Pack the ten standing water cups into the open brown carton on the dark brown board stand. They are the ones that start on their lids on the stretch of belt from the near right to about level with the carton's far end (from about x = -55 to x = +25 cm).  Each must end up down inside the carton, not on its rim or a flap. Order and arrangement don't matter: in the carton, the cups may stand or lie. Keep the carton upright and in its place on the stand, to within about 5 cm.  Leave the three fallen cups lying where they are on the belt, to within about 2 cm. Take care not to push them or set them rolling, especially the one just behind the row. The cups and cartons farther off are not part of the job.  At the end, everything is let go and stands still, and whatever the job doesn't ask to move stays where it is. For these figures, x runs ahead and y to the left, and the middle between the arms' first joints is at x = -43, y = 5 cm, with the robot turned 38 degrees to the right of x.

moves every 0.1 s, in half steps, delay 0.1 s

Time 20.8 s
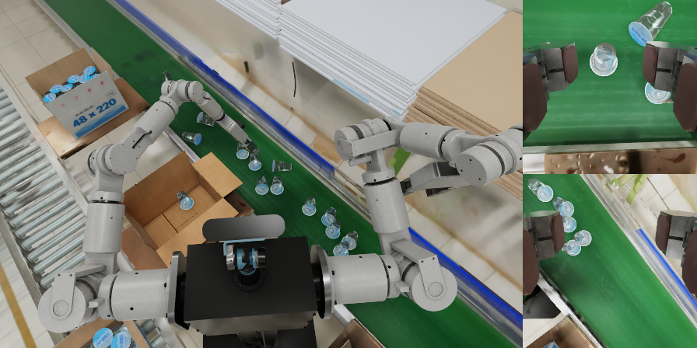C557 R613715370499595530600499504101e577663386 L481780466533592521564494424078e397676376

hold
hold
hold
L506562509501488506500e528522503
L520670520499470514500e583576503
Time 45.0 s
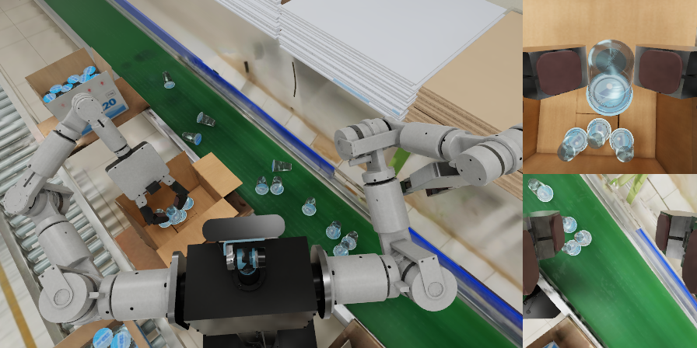C557 R613715370499595530600499504101e577663386 L417761372536589471427507432010e326699354

L442742507501504508495e468588456
L470606487499504504495e487540480
L493522492
hold
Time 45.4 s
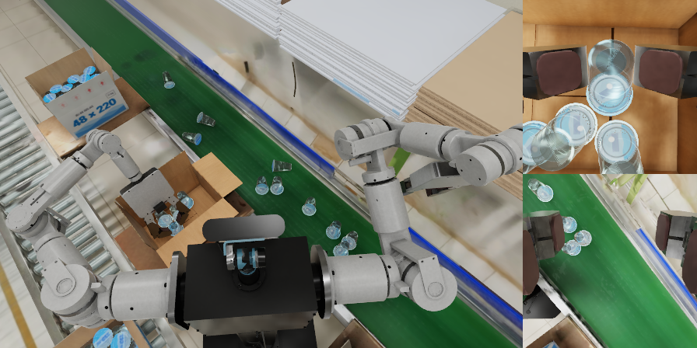C557 R613715370499595530600499504101e577663386 L408799375531591472426505433010e320713348

hold
hold
L500500500500500500540
L500498500500500500540
L500498500499500502540
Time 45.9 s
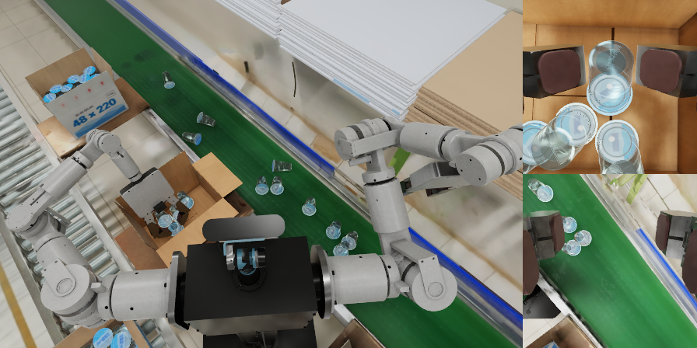C557 R613715370499595530600499504101e577663386 L408799375531591472426505433031e320713348

L500500500500500500531
L501500498500500500522
L498498499499498502506
hold
